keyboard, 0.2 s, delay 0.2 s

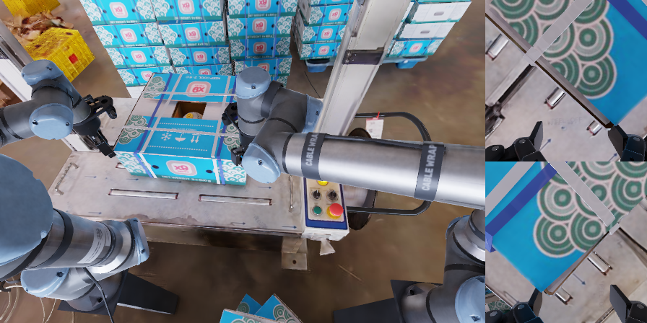R 11 634 455, 0 100 5, 78 -3 62, 81. L -481 638 512, 1 100 5, 62 3 -78, 78. Camera 789, -3 82 57, 100 3 0

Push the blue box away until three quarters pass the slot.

R> d1 r2 w4 x1 L> a1 r2 w4 x1
